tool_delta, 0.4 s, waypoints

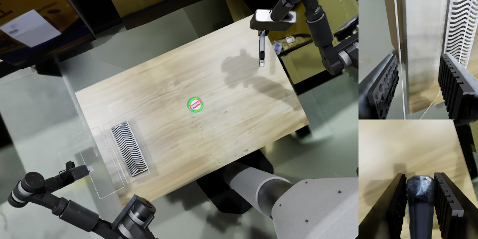R 346 1018 443, 0 100 1, 100 1 -5, 21. L -363 1026 -117, 36 92 17, 83 -40 39, 32. Camera 1169, 0 100 8, 100 0 0

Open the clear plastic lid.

R500500480500500500479 L501502475499500499501
